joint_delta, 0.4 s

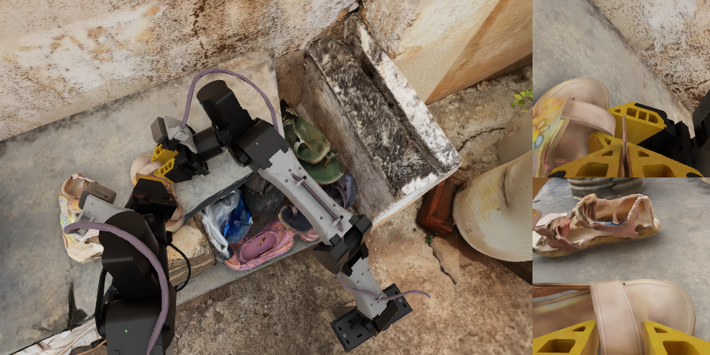R joints 15 130 144 -45 -63 -22, 481 57 35, 14 97 -22, 98 -16 -10, 22. L joints -21 89 106 -39 -8 -55, 432 84 92, 91 -20 -36, 14 -66 73, 2. Camera 147 -12 650, 32 -16 -93, -48 -87 -2

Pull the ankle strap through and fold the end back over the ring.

R499500498494513491494 L492490519470486589515
